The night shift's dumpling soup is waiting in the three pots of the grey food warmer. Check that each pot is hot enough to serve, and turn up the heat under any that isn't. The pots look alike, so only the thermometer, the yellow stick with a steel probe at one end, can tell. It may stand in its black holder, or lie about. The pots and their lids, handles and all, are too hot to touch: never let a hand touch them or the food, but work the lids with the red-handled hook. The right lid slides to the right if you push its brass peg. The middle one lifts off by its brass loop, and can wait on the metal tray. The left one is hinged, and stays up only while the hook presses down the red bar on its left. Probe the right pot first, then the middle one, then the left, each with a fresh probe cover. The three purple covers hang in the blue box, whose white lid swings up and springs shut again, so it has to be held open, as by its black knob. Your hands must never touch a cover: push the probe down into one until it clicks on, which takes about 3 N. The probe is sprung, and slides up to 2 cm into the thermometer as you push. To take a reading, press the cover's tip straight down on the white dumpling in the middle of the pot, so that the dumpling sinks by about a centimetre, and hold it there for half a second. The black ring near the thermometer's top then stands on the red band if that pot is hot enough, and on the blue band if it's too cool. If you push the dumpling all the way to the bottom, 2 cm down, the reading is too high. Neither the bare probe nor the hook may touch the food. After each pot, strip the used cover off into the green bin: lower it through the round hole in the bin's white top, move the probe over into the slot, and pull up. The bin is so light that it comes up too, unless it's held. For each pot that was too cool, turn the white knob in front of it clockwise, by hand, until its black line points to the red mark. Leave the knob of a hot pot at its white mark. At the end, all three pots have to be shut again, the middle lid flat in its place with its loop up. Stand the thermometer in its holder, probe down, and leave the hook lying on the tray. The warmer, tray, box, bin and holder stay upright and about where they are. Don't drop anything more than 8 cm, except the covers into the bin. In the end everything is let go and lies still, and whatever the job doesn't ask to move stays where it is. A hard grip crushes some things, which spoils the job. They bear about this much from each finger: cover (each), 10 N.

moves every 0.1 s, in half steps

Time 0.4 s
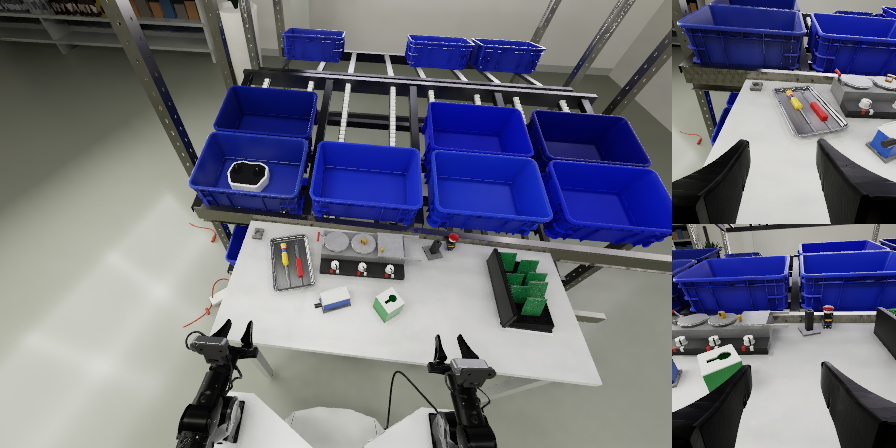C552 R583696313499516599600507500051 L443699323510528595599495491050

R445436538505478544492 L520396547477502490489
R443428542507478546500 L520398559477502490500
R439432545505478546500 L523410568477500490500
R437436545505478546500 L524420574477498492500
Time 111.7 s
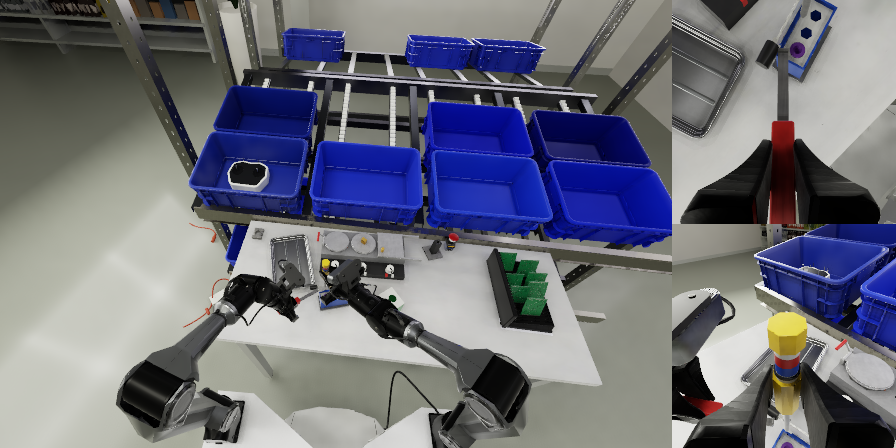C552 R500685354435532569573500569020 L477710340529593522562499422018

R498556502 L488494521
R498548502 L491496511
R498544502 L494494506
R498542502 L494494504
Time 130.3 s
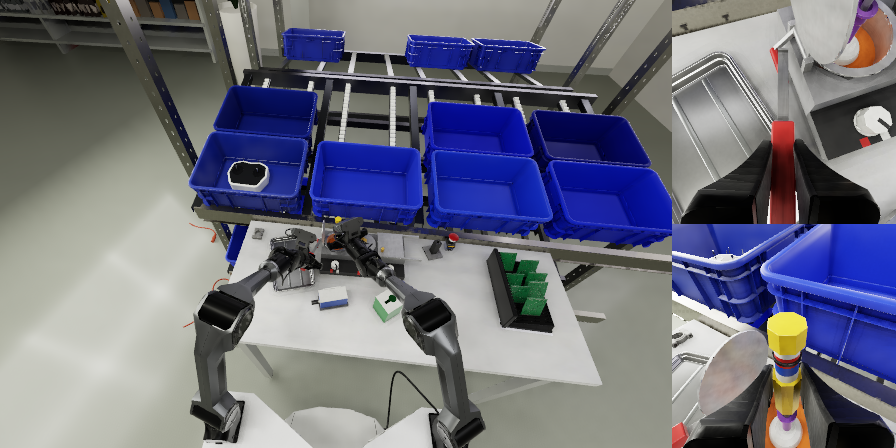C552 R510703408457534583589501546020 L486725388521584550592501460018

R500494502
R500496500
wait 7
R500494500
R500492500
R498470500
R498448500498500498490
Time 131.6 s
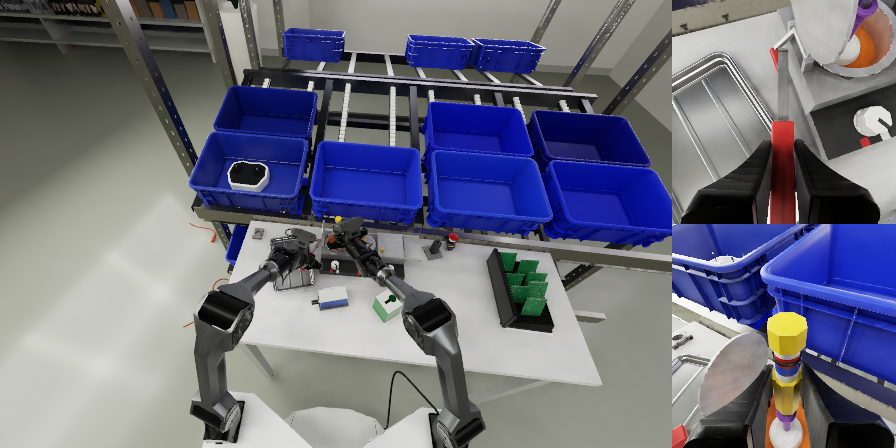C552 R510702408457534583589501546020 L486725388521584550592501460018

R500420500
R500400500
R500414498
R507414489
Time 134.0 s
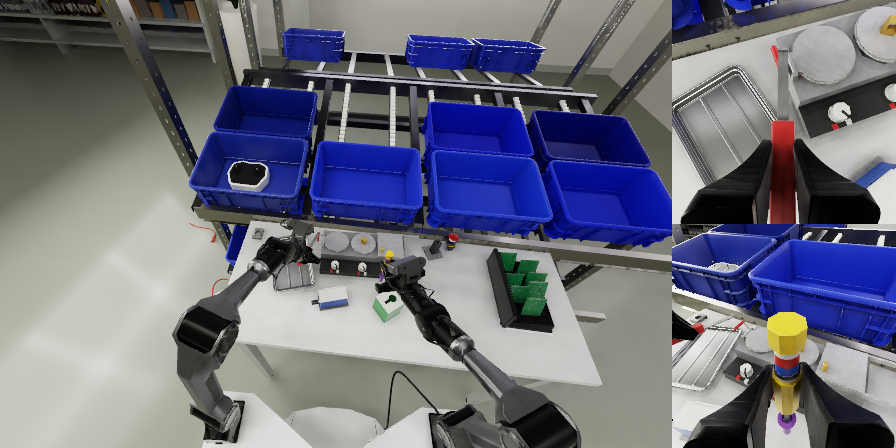C552 R544681360464535587593501538020 L485706382521584550591501459018

R549514452500508496490 L558498440502520498490
R545530461498508498490 L564502439502522498490
R540548467496506496490 L566502441504522498490
R527552482496504496490 L566500445506524496490
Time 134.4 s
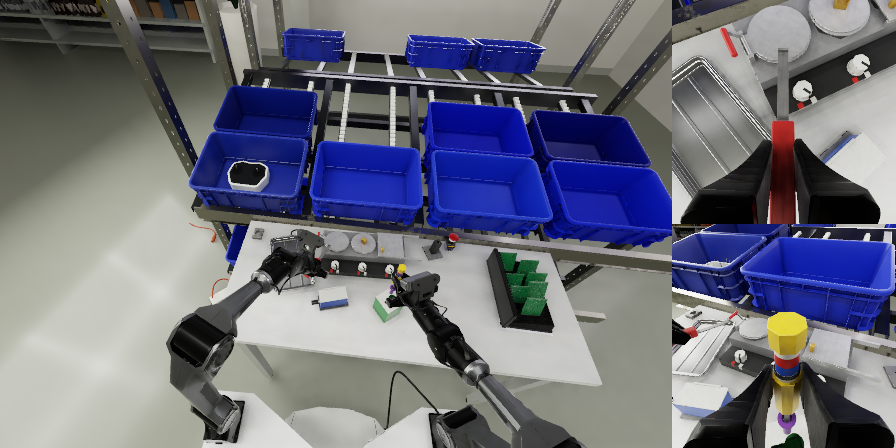C552 R552684350468534588594502533020 L494706370526585545586501448018

R516546493 L566500447506524496490
R506530504 L566500447506524496490
R503520510 L570500447506524496490
R501514512 L570502445506524496490
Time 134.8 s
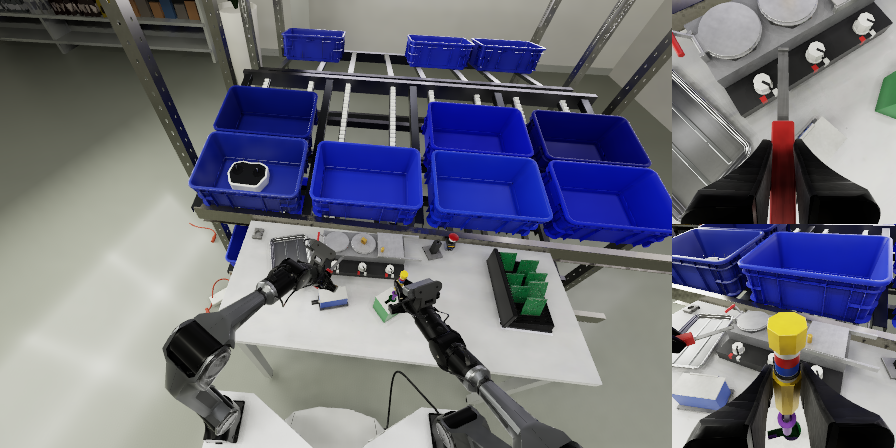C552 R554687348468534588594502533020 L501707362532585543579501439018

R501512514 L570502445504524496490
R501514514 L568502447504524496490
R501516514 L568502447504526496490
R501514512 L570502447506526496490
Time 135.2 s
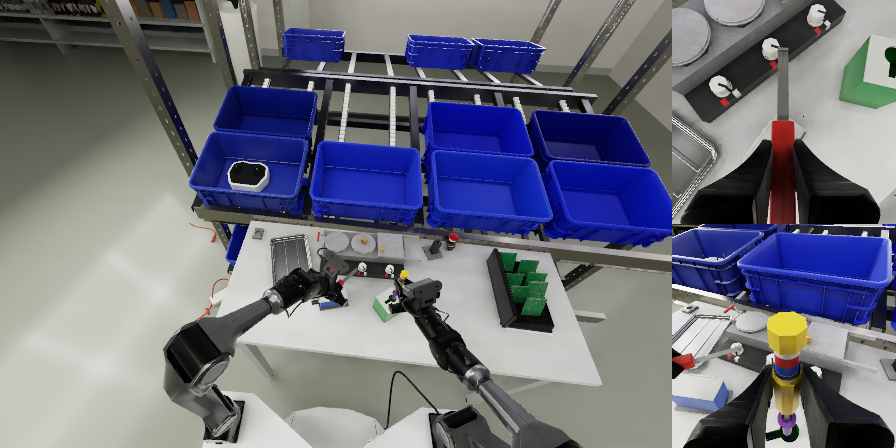C552 R554687348469534589594501533020 L512707351538584538570501428018

R499512510 L572502444506526496490
R498514506 L572508444504524494490
R498518504 L570514447504524496490
R500530502 L565526453504522496490
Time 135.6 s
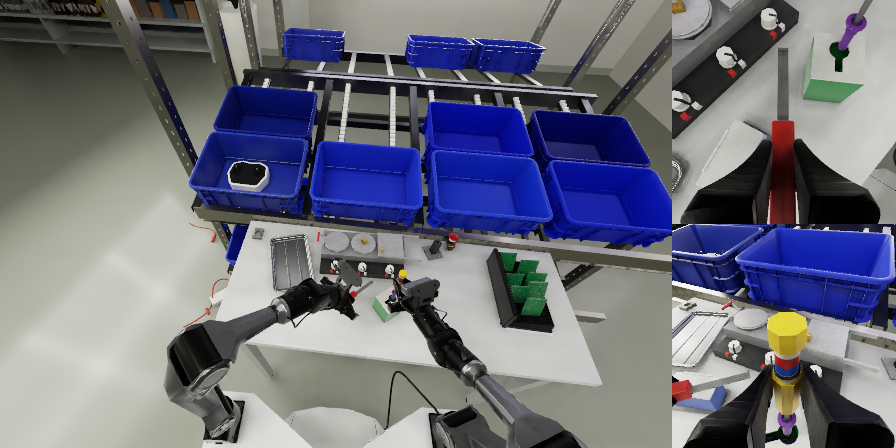C552 R554689349469535588594501533020 L520707343543583534561501421018

R500542500 L559536457502520498490
R502538498 L544534471502514498490
R502538498 L533530482500508498490
R502536498 L525524490502506498490
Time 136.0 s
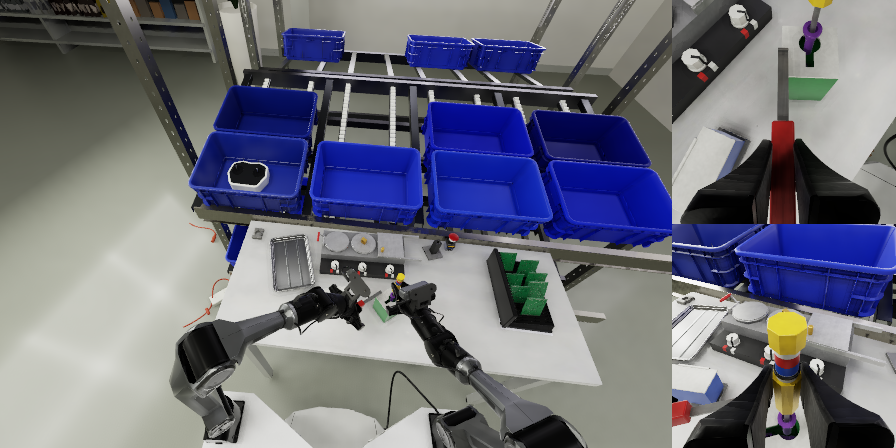C552 R554695350468535588594500534020 L526711337546583531555501416018

R502534496 L522520494
R502526496 L518516495
R502520496 L516512497
R502512496 L514510499
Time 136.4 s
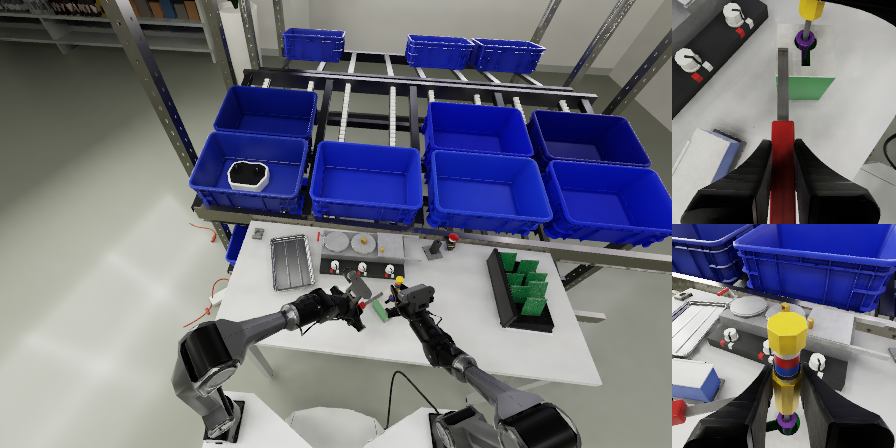C552 R554699350468535588594500534020 L527712337546583530554501416018

R502508496 L514510499
R502506496 L514510499
R502506496 L512508499
R502506496 L506504500
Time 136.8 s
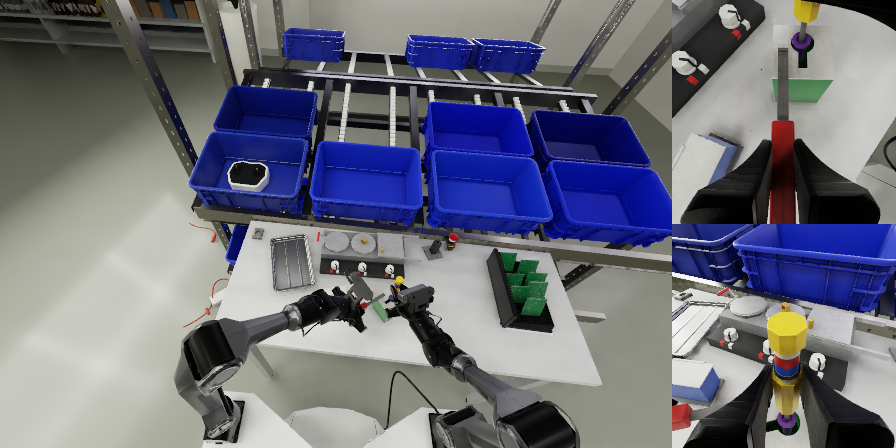C552 R554699350468535588594500534020 L528714337547583531553501415018

R502506496
R502504496 L500506500
L500512500
L500518500
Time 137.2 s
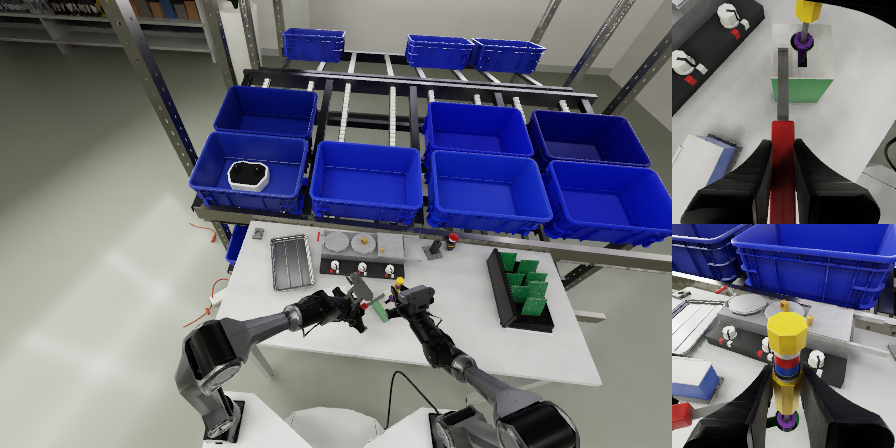C552 R554700349469535588594500533020 L529714337547583531553501415018

L500516500
L500514500
L500514500
L500510500
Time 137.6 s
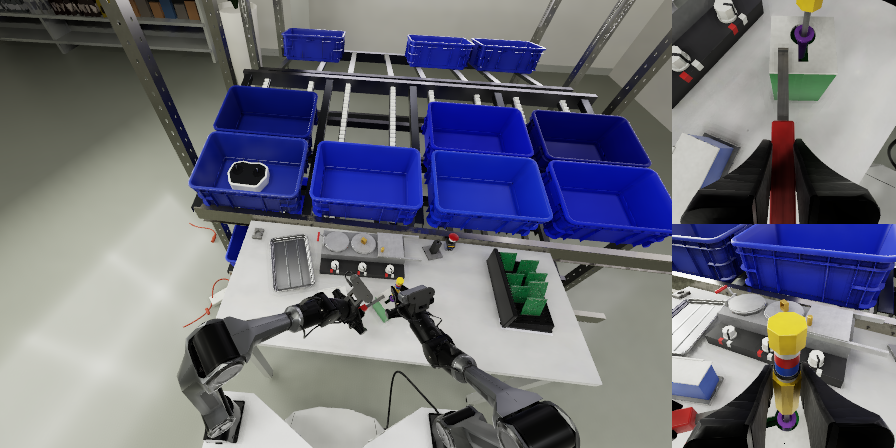C552 R554700349469535588594500533020 L529717337548582531553501415018

L500506500
L498506500
L498506498
L498506498
L496504498
L496504498
L498504498
L498504498
L498504498
L498504498
L498504498
L498504498
L498504498
L498504498
L498504498
L498504500
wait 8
R500506500
R498510500
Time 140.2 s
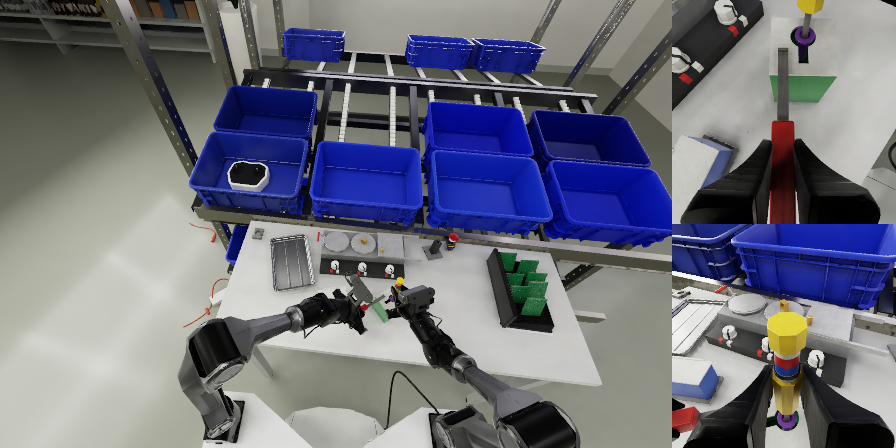C552 R554700349469535588594500533020 L529717337548582531553501415018

R498518502
R498524504502500502490
R496524504
R496518502
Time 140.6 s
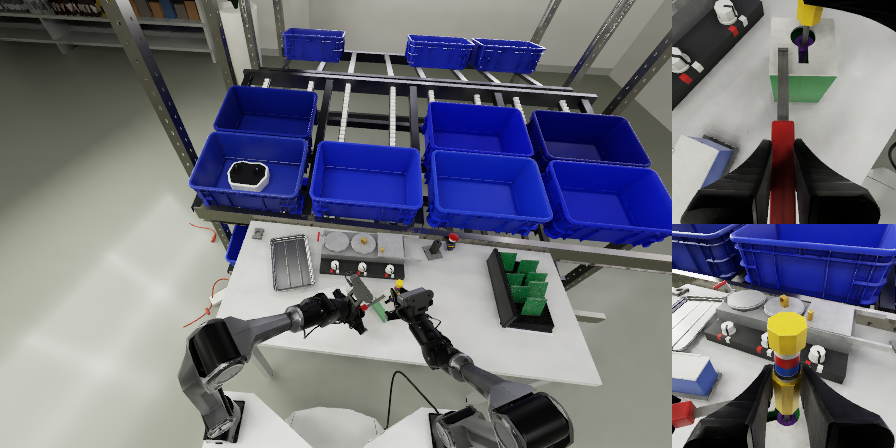C552 R554703349469535588594501533020 L529717337548582531553501415018

R488512497502496502490
R479508492502494502490
R475508488502490500490
R473508488502490500490
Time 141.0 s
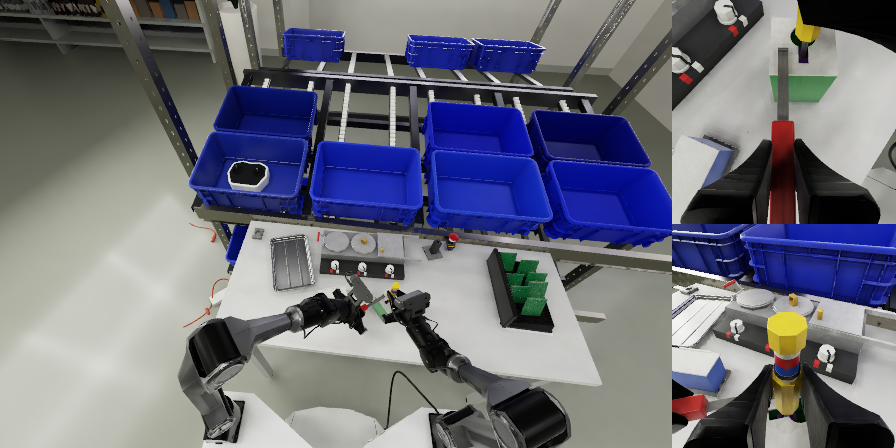C552 R551704347466534587593501536020 L529717337548582531553501415018

R481498493500494500490
R488488497
R494474500
R498460502
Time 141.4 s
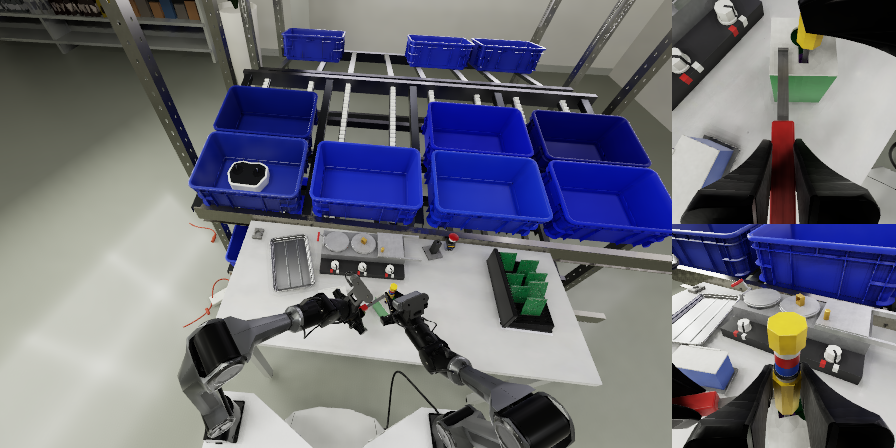C552 R550702346464535587592501538020 L529717337548582531553501415018

R498450504
R500448504
R500438506
R500436504
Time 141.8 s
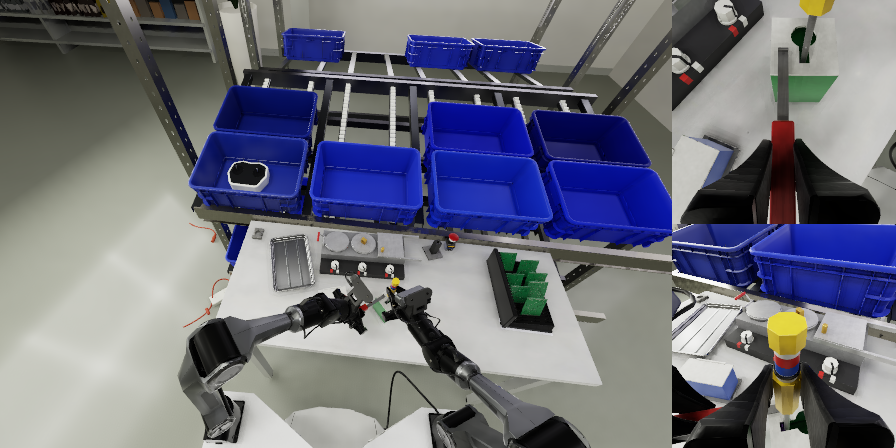C552 R549694346464534587592501538020 L529717337548582531553501415018

R500426504
R502420504
R504424506500502498490 L496470500
R509434507 L494442502
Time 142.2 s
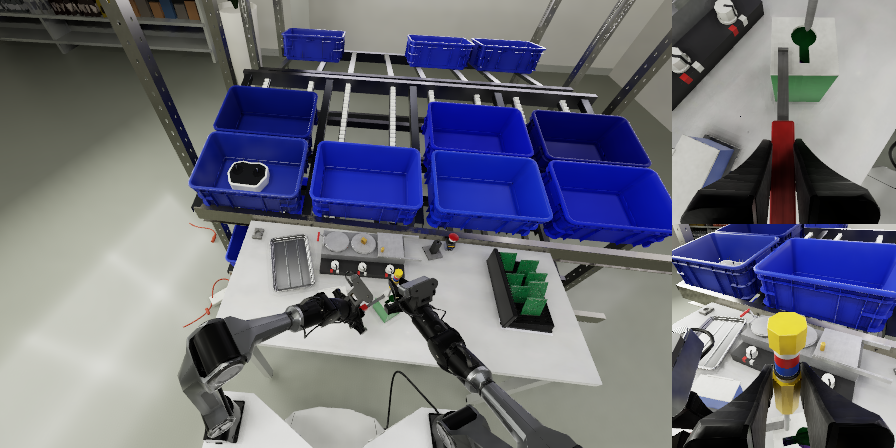C552 R549681347463534587592502539020 L529717337547583530553501415018

R522460522500510498490 L477436514500494498490
R537482539500516498490 L464434527502488496490
R550496552500520498490 L457440541507482489490
R555504562500522498490 L454446550509480485490
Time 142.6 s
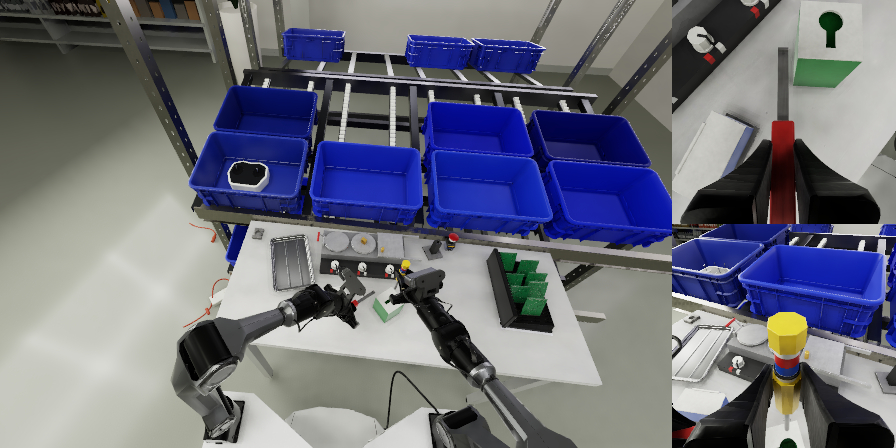C552 R555678352470534589595501531020 L520714340540586530558501419018

R557504568500522500490 L452452554511478485490
R557498570502522500490 L450458556511478485490
R557494570504522502490 L452456558513476485490
R557492568504520502490 L452456560515476485490
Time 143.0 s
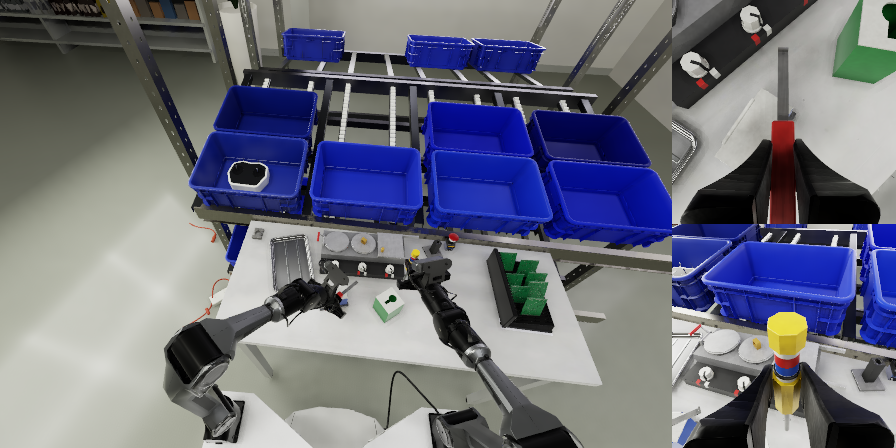C552 R562679360480535591598500521020 L510715346536587534567501426018

R557492568504520502490 L454456560515476485490
R559490568506518500490 L452456562517476485490
R559488566506516500490 L450456562517476487490
R559486566506516500490 L451456564517476487490
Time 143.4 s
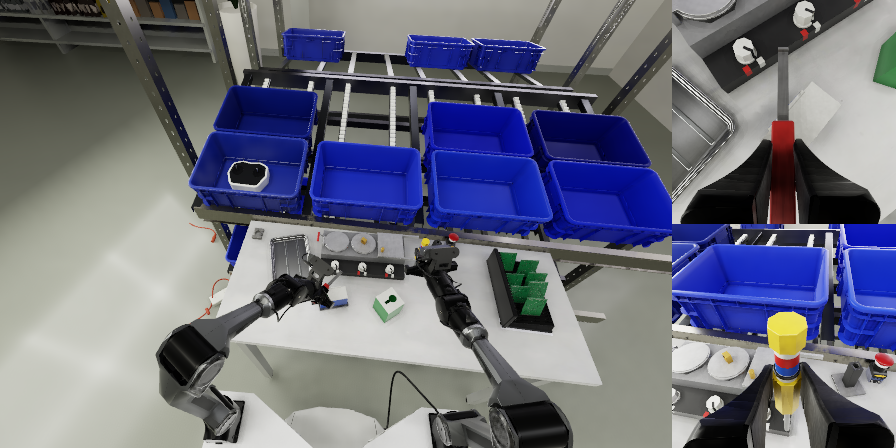C552 R573680371491535593600501510020 L498715354531586540578501438018

R559484564506516500490 L451458564517476487490
R557482564508516497490 L449458564517476489490
R559480564508516499490 L455466564515472489490
R561478564508516499490 L461472565511468491490
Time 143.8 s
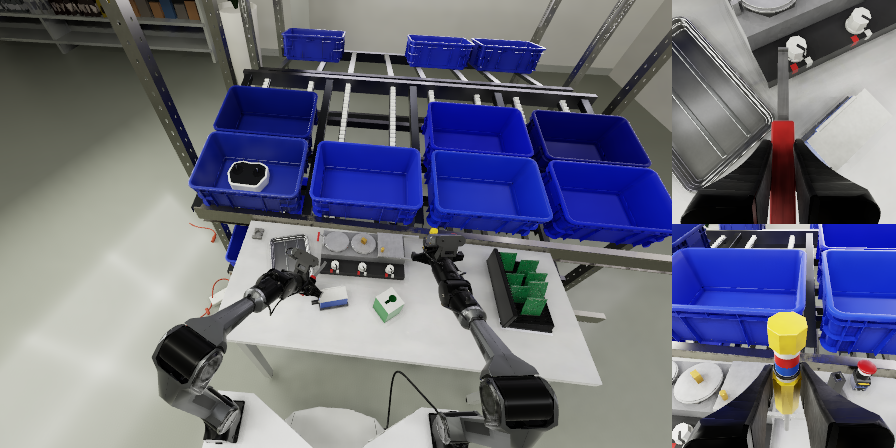C552 R581680381498535594600501501020 L488715361525586545587500450018

R563476561508514499490 L469484569508462493490
R561474560508512499490 L475494570504458496490
R561476560508512499490 L475496570506454496490
R560474558508512497490 L473494570508452497490
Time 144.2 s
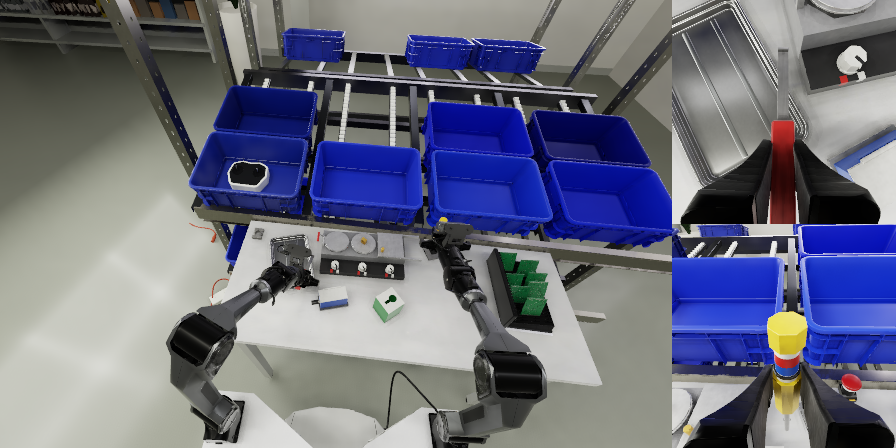C552 R590680391505533594600502494020 L481720369512588546596501473018

R560476558506512498490 L469490574512450497490
R560474556506512498490 L470484576516450497490
R560488554504512500490 L466480577520452497490
R560502554502510500490 L466474577522452498490
